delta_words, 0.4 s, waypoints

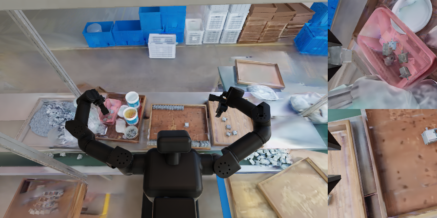R 405 1057 656, -17 98 -11, 25 15 96, 39. L -549 1017 762, -28 84 46, -82 3 -56, 22. Camera 1274, -2 83 56, 100 2 0

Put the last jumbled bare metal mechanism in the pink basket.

R right 0 close 1 L left 1 down 147 near 5 cw 5 close 12
